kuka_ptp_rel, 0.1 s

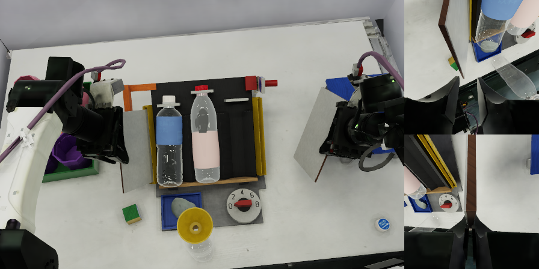R joints 9 75 73 -60 -7 27, 277 -229 205, 45 18 -87, -20 -93 -29, 5. L joints -7 102 96 -75 23 4, 314 206 185, 10 -39 -91, -24 -90 36, 30. Camera 5 46 888, 43 -3 -90, -10 -99 -2

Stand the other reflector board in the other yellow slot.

R: PTP_REL {A1 0.61, A2 1.80, A3 0.82, A4 -1.23, A5 -2.09, A6 -3.05}
R: GRIP(0.0)
L: GRIP(29.9)
